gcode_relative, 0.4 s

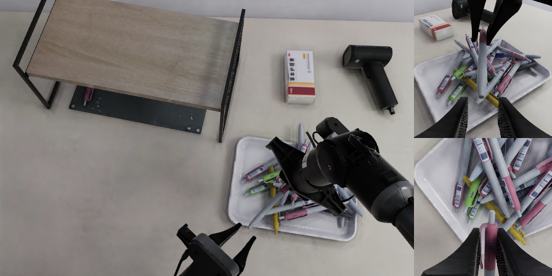R 300 -143 128, 14 16 -98, -65 -73 -21, 14. L 197 -55 126, 70 -62 -36, -66 -75 2, 26. Camera 81 0 877, 37 2 -93, 5 -100 0

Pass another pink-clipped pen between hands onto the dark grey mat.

T1 G91 G1 X0.0 Y0.0 Z0.0 A0.0 B0.0 C0.0 S0.0
T2 G91 G1 X22.4 Y-20.6 Z1.2 A0.6 B0.5 C-0.1 S27.1
